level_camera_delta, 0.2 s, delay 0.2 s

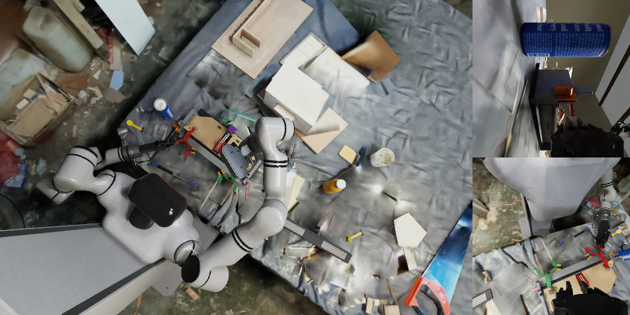R -12 1036 176, -35 93 -7, -53 -14 83, 24. L -249 1232 279, 97 0 23, 0 -100 -1, 14. Camera 1321, 0 98 17, 100 0 0

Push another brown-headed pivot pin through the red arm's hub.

R500500500500500500499 L496500503500500500486
